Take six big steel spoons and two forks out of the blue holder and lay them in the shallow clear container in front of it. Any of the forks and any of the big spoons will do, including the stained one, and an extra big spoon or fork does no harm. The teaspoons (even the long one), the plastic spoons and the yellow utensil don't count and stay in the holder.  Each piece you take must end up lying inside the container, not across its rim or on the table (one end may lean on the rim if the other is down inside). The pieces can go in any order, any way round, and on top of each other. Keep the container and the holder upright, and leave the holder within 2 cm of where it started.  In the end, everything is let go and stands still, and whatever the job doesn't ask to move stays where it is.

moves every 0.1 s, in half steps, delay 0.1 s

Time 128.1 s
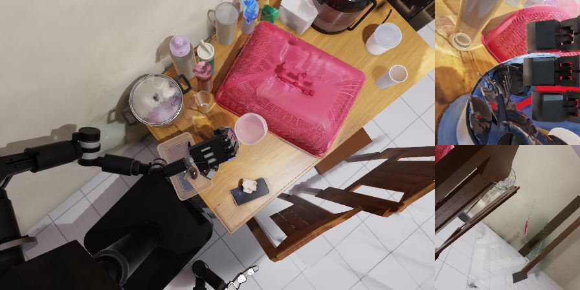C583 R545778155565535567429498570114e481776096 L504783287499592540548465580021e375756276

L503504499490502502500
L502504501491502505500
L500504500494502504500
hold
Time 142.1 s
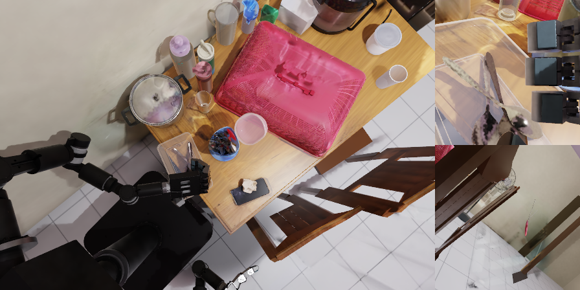C583 R545778155565535567429498570114e481776096 L470802257480584550575480563022e353768272

L516428503487478476506
L523432507486480473506
L538428518487480476507
L549422526490480480506
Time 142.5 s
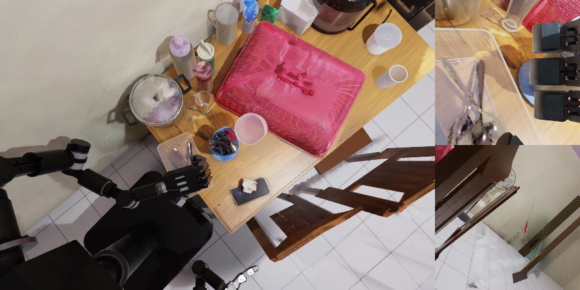C583 R545778155565535567429498570114e481776096 L475787259489592538559476577031e355769266

L562426537492488485512
L569432545495494491511
L562442541496494494514
L554450535496496494511
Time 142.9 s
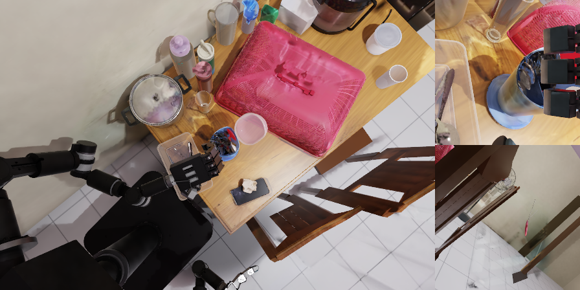C583 R545778155565535567429498570114e481776096 L488772267495595532550474583051e365765264

L539464526
L525476517499498497500
L512488508
L504496500
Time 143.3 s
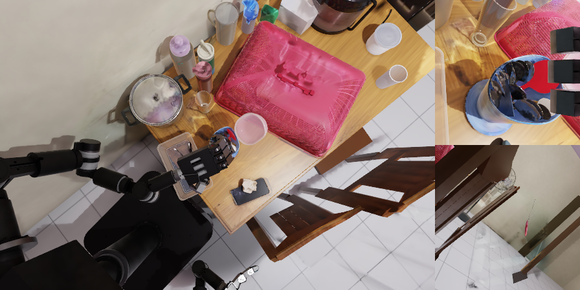C583 R545778155565535567429498570114e481776096 L495765272497595530547474584058e372761265

hold
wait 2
L502506510504498497487
L506510521507498495487
L507510526509498495500
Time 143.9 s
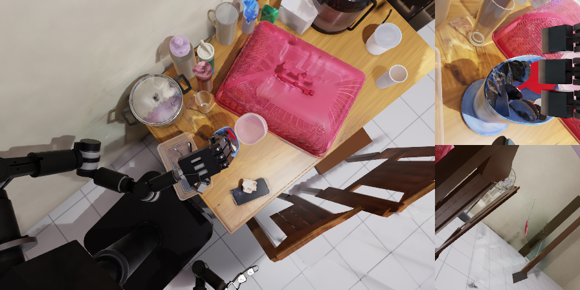C583 R545778155565535567429498570114e481776096 L496765273499595531546473584044e372761265

L506510521508498497500
L506510519506498496500
L506510523507498495500
L506510525509496495500
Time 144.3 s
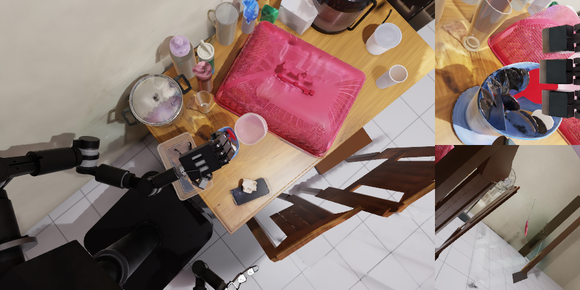C583 R545778155565535567429498570114e481776096 L498768278502593535544467584045e372760268

L504510520508498497500
L506508521509498495500
L508510524510496494500
L507512526509496495500
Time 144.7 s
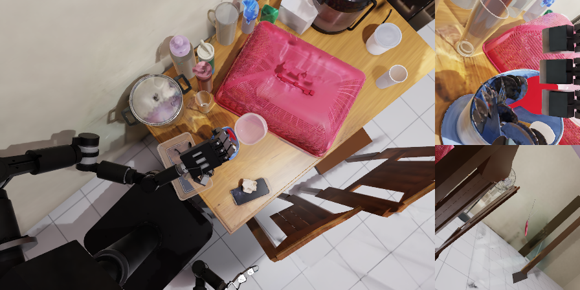C583 R545778155565535567429498570114e481776096 L499770282504591541541461583045e372760271

L504508520506498496500
L505508518506498496500
L506510519506498496500
L506510521506498496500
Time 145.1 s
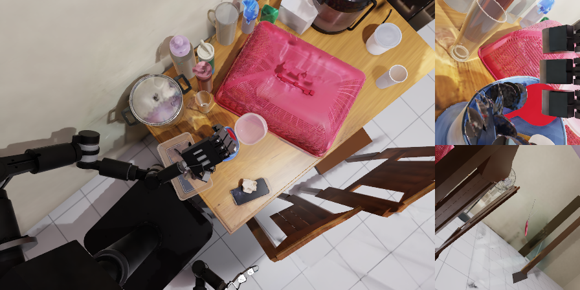C583 R545778155565535567429498570114e481776096 L500773286506589545538456582045e373758273

L506508516506498496500
L503510512
L500512509
L501512507
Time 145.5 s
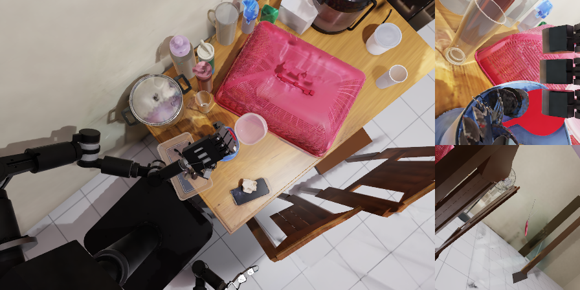C583 R545778155565535567429498570114e481776096 L501775289508588548536453581045e374757274

L502510505
L505504503504504497500
L510502503504506495500
L509502504504506495500
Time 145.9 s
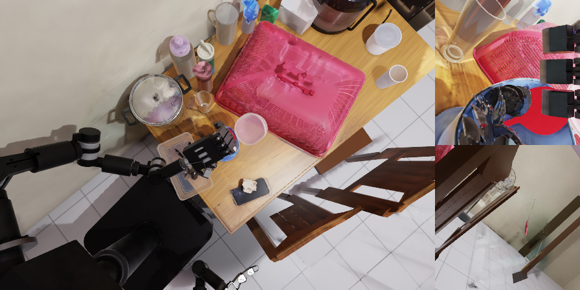C583 R545778155565535567429498570114e481776096 L502777290510587548537452579045e374756276

L507500504504506495500
L507500504504504497507
L507502504504504497507
L506502501
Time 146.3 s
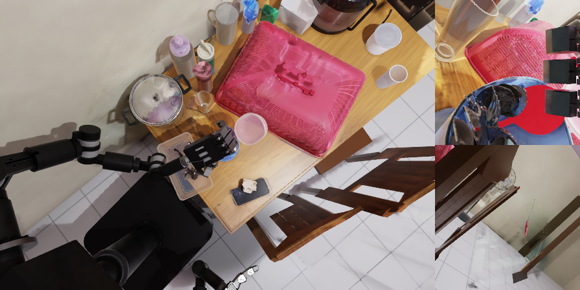C583 R545778155565535567429498570114e481776096 L504777291514586550539449577051e375755278

L506500501502504496500
L505500503
L504500500503504499500
hold
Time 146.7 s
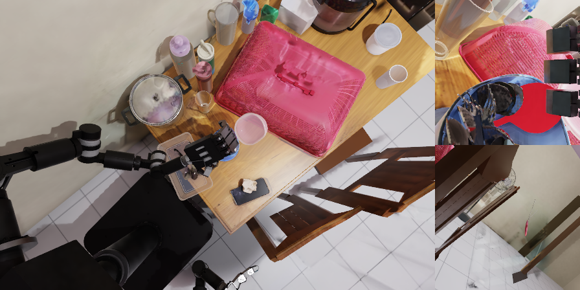C583 R545778155565535567429498570114e481776096 L505777291517585550540447575051e376753279

L502500501502506496492
L503502499501510494492
L501504498504510493500
L501502498504512493500
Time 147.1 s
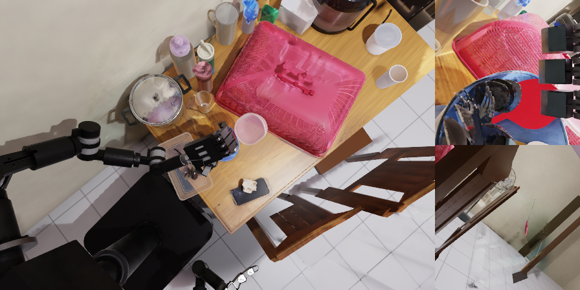C583 R545778155565535567429498570114e481776096 L506778291523584550542445572044e375752282

L502502501504510497493
L502502501502508501493
L503504499500508500500
L503504499500508500500
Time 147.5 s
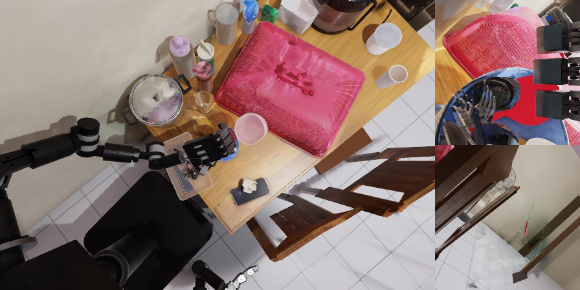C583 R545778155565535567429498570114e481776096 L506778290529583549546444569036e375751285

L503502499502508501500
L502502501502506501500
hold
hold
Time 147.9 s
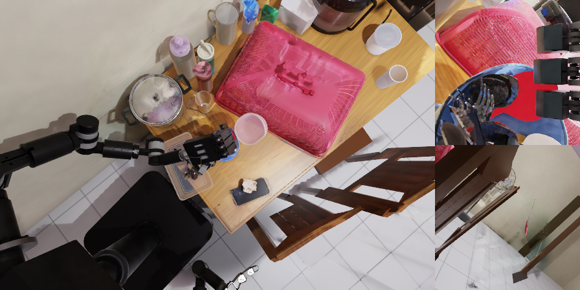C583 R545778155565535567429498570114e481776096 L507779290531582547550443566036e375750288

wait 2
L500504500496506503490
L499508502494510508490
L498510504494508508500
L499506502495506506500
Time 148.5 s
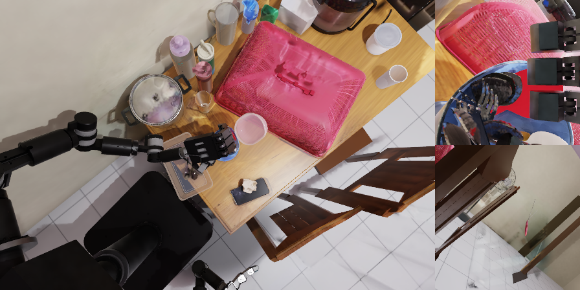C583 R545778155565535567429498570114e481776096 L506780290530585544555447565026e374748291

L499506502496506507500
L501506503495508506500
L501504503496504503500
L498502504501502503494
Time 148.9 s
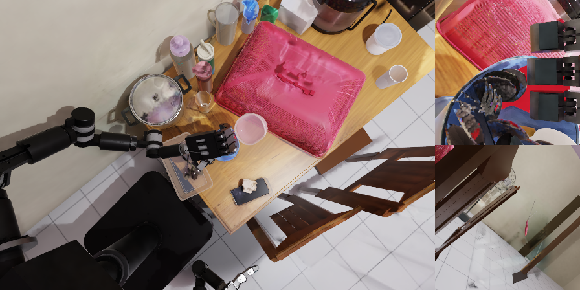C583 R545778155565535567429498570114e481776096 L506781290528588539560452564026e373746294

L497506501500502504494
L497506501500502504500
L498504499500502504500
L498504499500502504500
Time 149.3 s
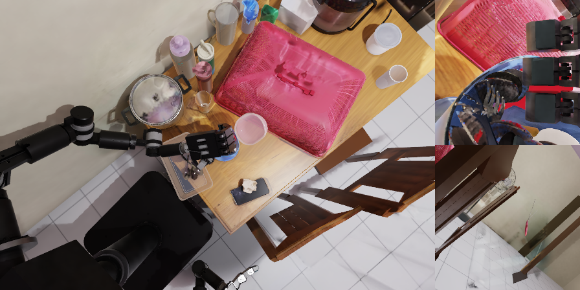C583 R545778155565535567429498570114e481776096 L506782291527588538562454563020e373745296

L497504501500504504500
L499504502500504504500
L499504502500502504500
L498506499500502504500
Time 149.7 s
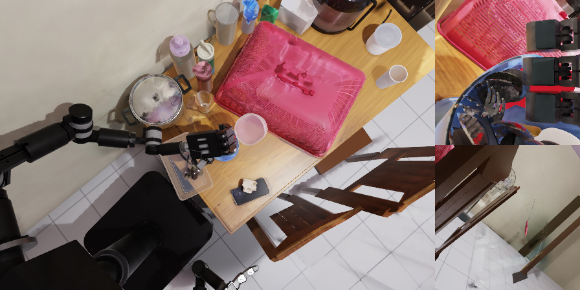C583 R545778155565535567429498570114e481776096 L506782291525589538565456562020e373744297

L498506499500502504500
L497504501500502504500
L498504499
hold
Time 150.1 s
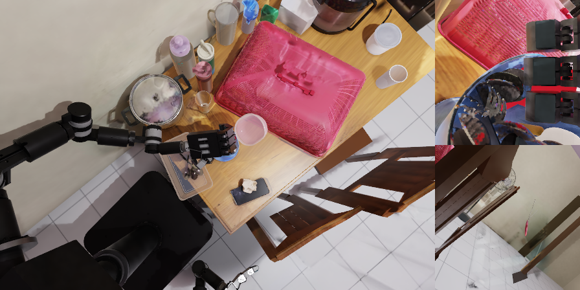C583 R545778155565535567429498570114e481776096 L506783291523590538567457561020e373743299

hold
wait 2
L507510499498512513492
L515518496497522525492
L512508503501514516500
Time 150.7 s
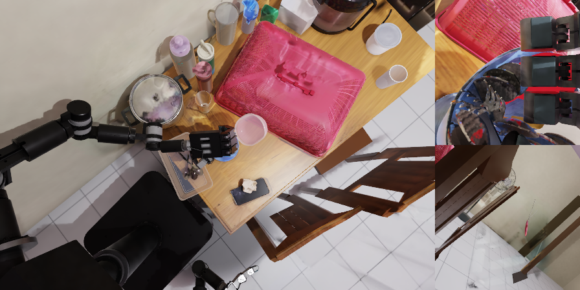C583 R545778155565535567429498570114e481776096 L507784290520592534573463557012e374740300

L507504504497506505489
L503508499491504505489
L502508501493504505500
L503506499493504505500e516476503
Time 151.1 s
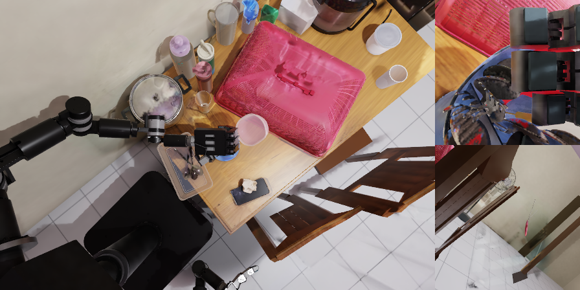C583 R545778155565535567429498570114e481776096 L508786290516594529579470554000e378733303

hold
hold
L498492495
L496480489
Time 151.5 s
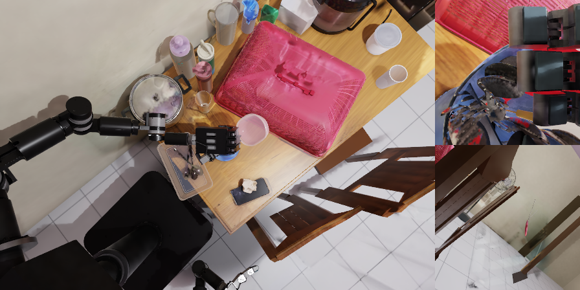C583 R545778155565535567429498570114e481776096 L508786290514595527580473554000e379731303

L495472487498496499500
L494466486499492497500
L492456480496488494500
L492448476495484493500
